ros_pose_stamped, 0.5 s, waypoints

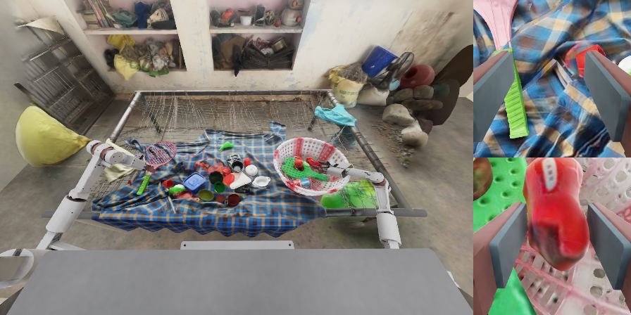R 678 -490 40, 68 31 -67, 54 -83 16, 41. L 575 452 152, 35 -2 -94, -24 -97 -7, 48. Base. Camera 117 2 839, 61 0 -79, 0 -100 0
right_pose: {position: {x: 0.6780, y: -0.4896, z: 0.0401}, orientation: {x: -0.866, y: -0.289, z: -0.406, w: 0.043}}
right_gripper: {position: 0.0409}
left_pose: {position: {x: 0.5748, y: 0.4523, z: 0.1523}, orientation: {x: -0.976, y: 0.126, z: -0.178, w: 0.015}}
left_gripper: {position: 0.0484}
base: {forward: 0.0000, left: 0.0000, turn_left: 0.000}

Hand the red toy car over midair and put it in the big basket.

right_pose: {position: {x: 0.6769, y: -0.4894, z: 0.0272}, orientation: {x: -0.867, y: -0.287, z: -0.405, w: 0.044}}
right_gripper: {position: 0.0000}
left_pose: {position: {x: 0.5701, y: 0.5143, z: 0.1359}, orientation: {x: -0.984, y: 0.041, z: -0.168, w: 0.047}}
left_gripper: {position: 0.0475}
base: {forward: -0.0001, left: 0.0000, turn_left: 0.001}
